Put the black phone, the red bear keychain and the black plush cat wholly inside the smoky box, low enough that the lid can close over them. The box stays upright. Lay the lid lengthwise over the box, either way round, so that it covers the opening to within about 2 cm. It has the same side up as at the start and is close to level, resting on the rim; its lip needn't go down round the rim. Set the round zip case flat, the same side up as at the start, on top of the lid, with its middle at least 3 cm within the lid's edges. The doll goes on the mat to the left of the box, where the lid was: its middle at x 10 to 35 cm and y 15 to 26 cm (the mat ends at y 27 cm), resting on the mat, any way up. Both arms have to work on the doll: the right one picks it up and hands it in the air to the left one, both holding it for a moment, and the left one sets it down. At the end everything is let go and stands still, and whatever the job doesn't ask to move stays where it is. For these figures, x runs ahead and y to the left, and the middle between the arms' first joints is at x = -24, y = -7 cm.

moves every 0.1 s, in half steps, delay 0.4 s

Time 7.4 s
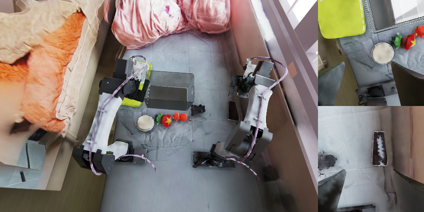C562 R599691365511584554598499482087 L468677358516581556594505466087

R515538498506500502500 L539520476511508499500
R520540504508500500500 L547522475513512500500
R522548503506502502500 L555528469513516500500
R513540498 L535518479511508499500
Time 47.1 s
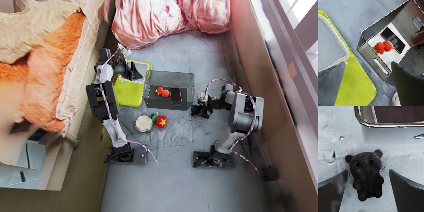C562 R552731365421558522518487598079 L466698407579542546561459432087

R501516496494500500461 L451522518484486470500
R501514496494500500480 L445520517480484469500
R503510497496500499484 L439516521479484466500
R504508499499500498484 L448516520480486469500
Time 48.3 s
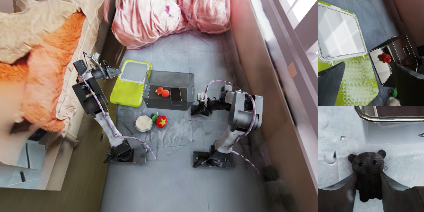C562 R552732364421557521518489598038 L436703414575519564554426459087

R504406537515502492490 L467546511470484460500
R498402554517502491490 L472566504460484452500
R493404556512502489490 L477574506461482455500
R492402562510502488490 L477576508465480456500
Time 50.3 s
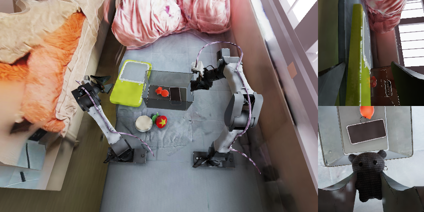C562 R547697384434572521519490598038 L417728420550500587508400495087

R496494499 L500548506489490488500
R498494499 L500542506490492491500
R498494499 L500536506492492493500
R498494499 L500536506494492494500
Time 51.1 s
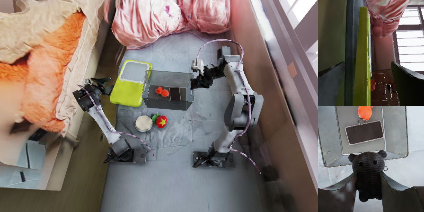C562 R547695385434571522519488597038 L416733420546500589502400499087

R500496500 L501510502
R500496500 L503500503
L503494503
R500496500 L503494503
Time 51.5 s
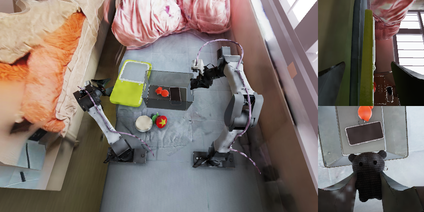C562 R547695385433571522519488597037 L415736420543501590500400501087

L503494503
R500496500 L503496503
L501496502
L499496502
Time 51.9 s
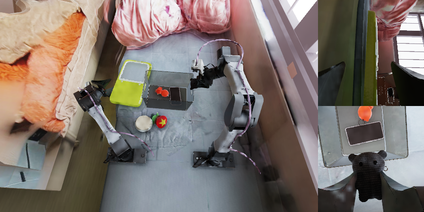C562 R547695386433571522519488597037 L415738420542502591499400503087

L499496502
L499496502
L498496501
L498496501
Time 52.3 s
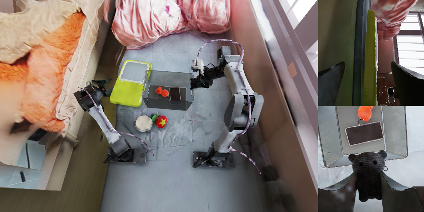C562 R547694385433571522519487597037 L416738420542502591499400502087

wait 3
R493498504499514498490
R484496510497530497490
R479500506493544496490
R483518495480554496490
R490536493474558496490
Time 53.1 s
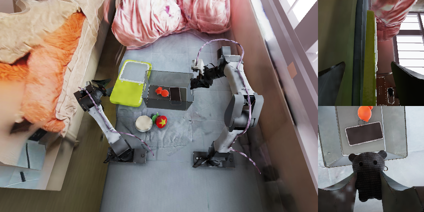C562 R547694386433571523520487597037 L416738420542501591499400502087

R495544496475562494490
R498546499475564494490
R500544500477564493490
R503544503479564494490
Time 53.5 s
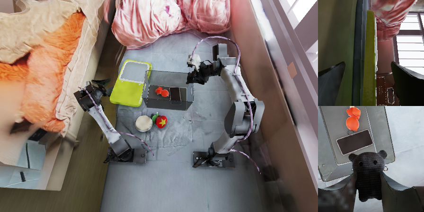C562 R541688390438569538535481592037 L416738420542501591499400502087

R505546504481566492490
R505546504484566491490
R507548504484566491490
R508550507486566490490
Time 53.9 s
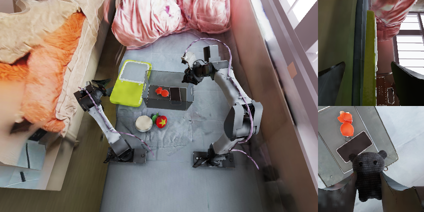C562 R536690391450572548557486581037 L416738420542501591499400502087

R511554512486566490490
R508558515486566490490
R509560519487566488490
R508550523489568488490
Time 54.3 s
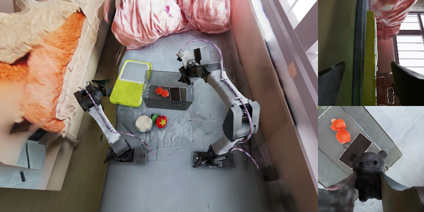C562 R533691392464575556576489564037 L416738420542501591499400502087

R507540525493566489490
R505536526495566488490
R505536525495566488490
R503538524496566486490
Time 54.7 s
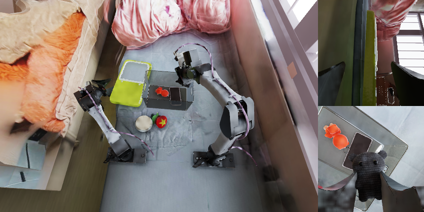C562 R530696392481579559590490542037 L416738420542501591499400502087

R503538524498566487490
R503556526500564487490
R505574526502560488490
R513596521502544488490
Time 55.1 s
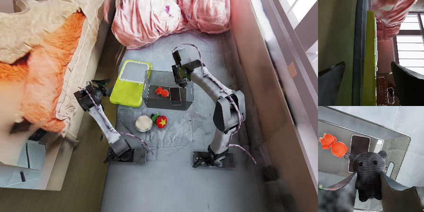C562 R527699394500582557598489517037 L416738420542501591499400502087

R517606513502530488490
R522606504502518488490
R528614492494512484490
R529618488491508483490
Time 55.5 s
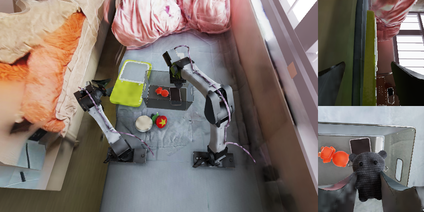C562 R524703396514583553599487494037 L416738420542501591499400502087

R529612488491508483490
R529602486491506483490
R529580486491506483490
R529562486491506483490
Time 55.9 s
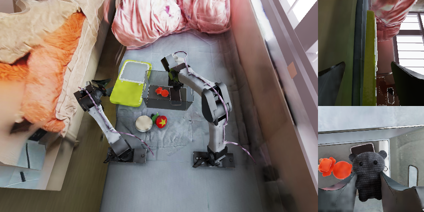C562 R523713399518581555598490483037 L416738420542501591499400502087

R528550490492506485521
R528548490494506486521
R528548490494506486516
R529548488494506486500
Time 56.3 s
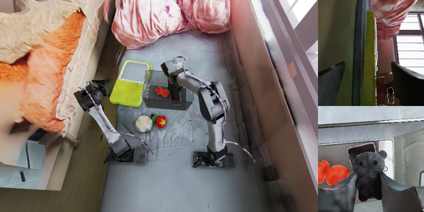C562 R523723398519582554598489483037 L416738420542501591499400502087

R524542489494504486500
R519526493497504491500
R508508500
R504498501
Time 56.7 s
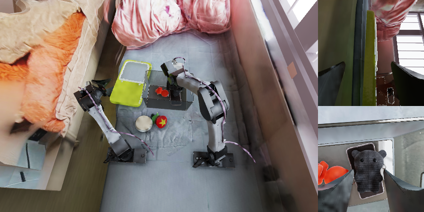C562 R523725398520582554598487482057 L416738420542501591499400502087

R502478501
R500458500
R499426504
R491392516507500504500
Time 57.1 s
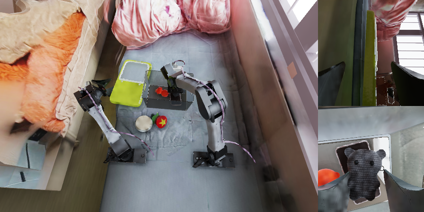C562 R526729397525582551596482481057 L416738420542501591499400502087

R486362525512500508500
R487348523514500510500
R487340521515500511529
R488336519517500512529
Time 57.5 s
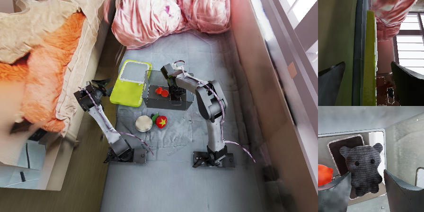C562 R528727394529584546596477482057 L416738420542501591499400502087

R489374515517500512516
R492416512515500511500
R497450503508500507500
R498456501506498506500
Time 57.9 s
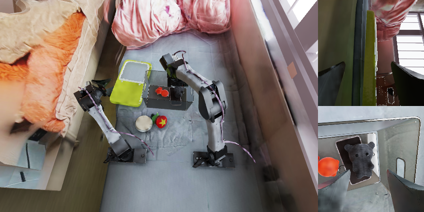C562 R527711396530584545595476482077 L416738420542501591499400502087

R494456505508498507500
R494458505508498507500
R497462503508498507500
R498470499506500506500
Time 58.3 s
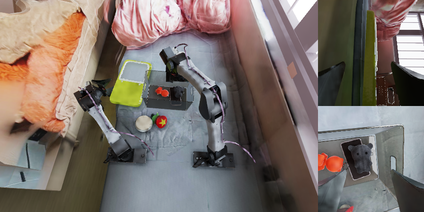C562 R527703397529583548596478481085 L416738420542501591499400502087

R498478499505500506500
R498490499
hold
R498504499
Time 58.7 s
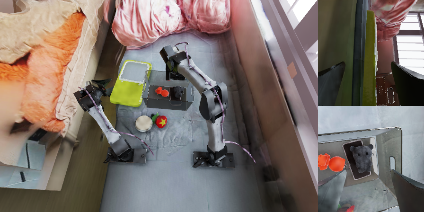C562 R526700397527582550596480481085 L416738420542501591499400502087

R498504499
R500504500
hold
hold
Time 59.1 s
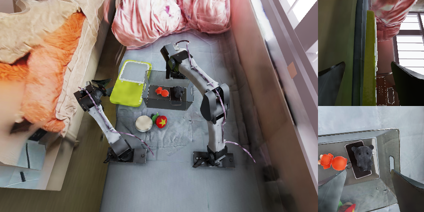C562 R526697398526582552596482480085 L416738420542501591499400502087

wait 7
R491498474503484503500 L506500500
R480496448506470506500 L512498502
R478490422508458509500 L516498501
R468482411510450509500 L521500500
R468490411508446507500 L525500499
R468502411505446506500 L526500497
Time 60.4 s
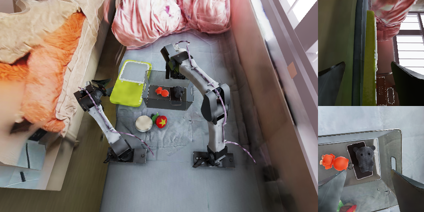C562 R525698397523581554597485482085 L416737420542501591500400501087

R468514411503446503500 L526500497496502499495
R468520413505446504500 L523498499496502499495
R468522413506444506500 L523494499498502499495
R470526414506444506500 L523492499
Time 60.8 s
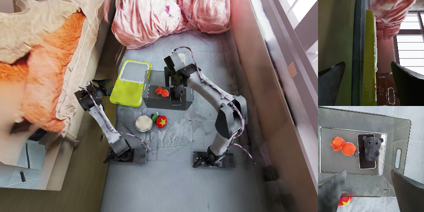C562 R521693385503576565600493503085 L417737421542501591500400501087

R468532413507444504500 L523490501
R466538412507444504500 L521488500
R468546413507444504500 L521488500
R470548412507444504500 L521488500
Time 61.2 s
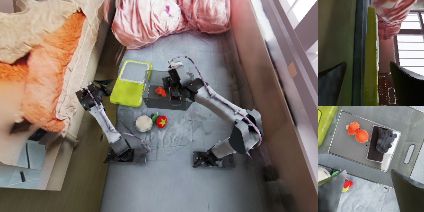C562 R516692372482571568596498528085 L419738421543502590499400502082

R471550416507448504500 L521488500
R473546425505452504500 L521488500
R477544437504460501500 L519488499
R484536456501470498500 L515488498
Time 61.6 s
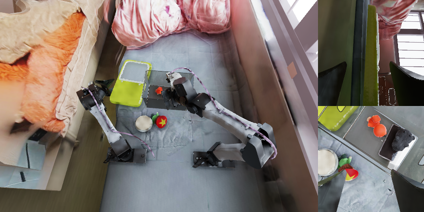C562 R512695360460564566586501551085 L421738421543502590499400503081

R487534461501474498500 L515488498499500502495
R488532463502476499500 L515488498499502502495
R489532461502478499500 L515488498
R490530465501480498500 L515492498
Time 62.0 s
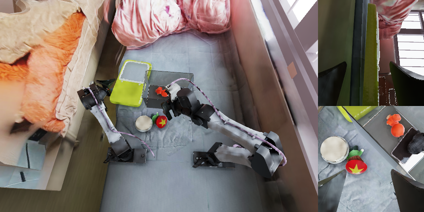C562 R508699351445558560574501567085 L422738421543502590499400503081

R491530468501482498500 L515494498
R492530470501482498500 L517494499
R493530469500482500500 L517494499
R494528471500482500500 L513494500
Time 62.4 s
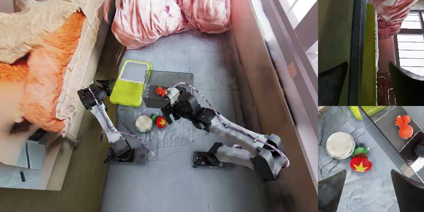C562 R507700347439556556568501573085 L422737421543502590499400502077

R495528475499486498500 L509496498
R496526480497488495500 L507496498
R496524484497490495500 L504496499
R498524487497492495500 L504498501
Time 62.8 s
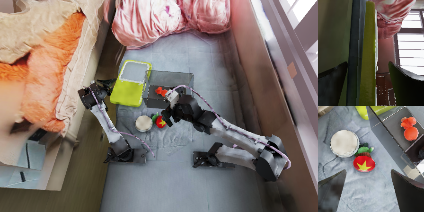C562 R506701345435554554564500577085 L424737421543502590499400503077

R498524487497492495500
R498524487497494495500
R499522489497494497500
R500516494
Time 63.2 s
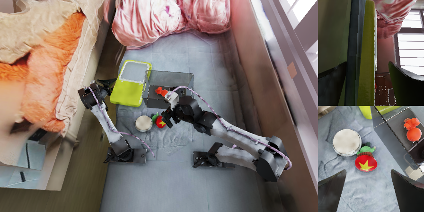C562 R505702343433554552562501579085 L424736421543502590500400503077

R501510498
R500504500
hold
hold
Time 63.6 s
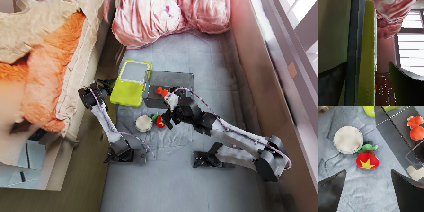C562 R505703342433555550560500580085 L424737421543502590500400503077

hold
L502502499500500500460
L505502497500500500460
L504502499500500500460
L502498501502498501474
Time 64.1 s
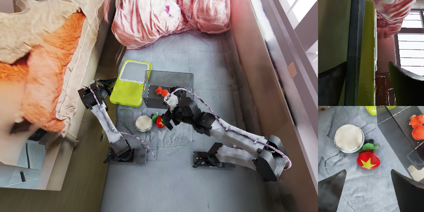C562 R505704341432556548559501581085 L425737421543502590500400503077

L500498500502498501482
L501500498501500498487
L498500499501500498487
L500500500501500498487
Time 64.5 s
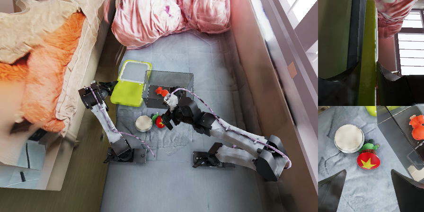C562 R505704341432555548559501581085 L425737421544503590500400503028

L496502507501504498490
L493502515501510498490
L488502532501520498490
L485506543501528498490
L489514545499534498490
L492520539497538497490
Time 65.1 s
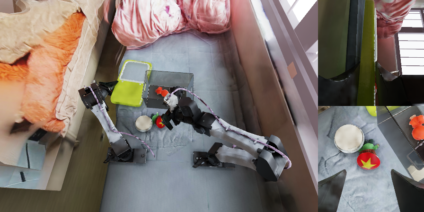C562 R505704341432556548559501581085 L425736421544502590501400502026

L497520537499540498490
L500518535499542498490
L501518525499536498490
L504518516499530498490
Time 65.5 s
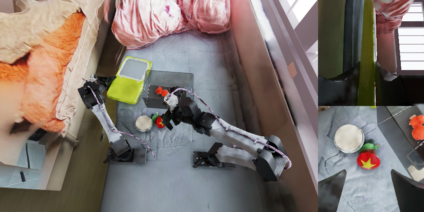C562 R505704341432556548559501581085 L422734430553501584501400501026

L503518503497522497490
L504520495495514496490
L502520492495508496490
L500522494495506496490
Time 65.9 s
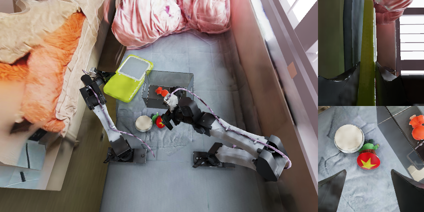C562 R505704341432555548559501581085 L420734437567501574502400500026

L499522496495504496540
L499522496495504496540
L499520496497502497540
L499518496497502497523
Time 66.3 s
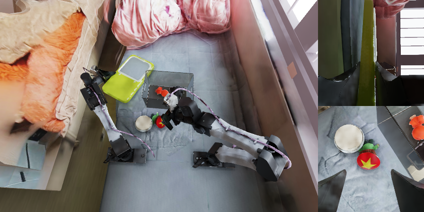C562 R505704341432556548559501581085 L421734438571501570502400499026

L477514493497494497517
L459506492500486500506
L454500492502484501500
L455498484502484501500
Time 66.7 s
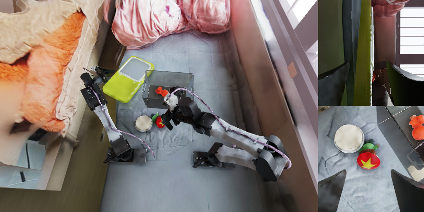C562 R505704341432556548559501581085 L421735438572501569501400500070

L461500476498486499500
L472500475496488499500
L477488478499490502500
L476472484506490506500
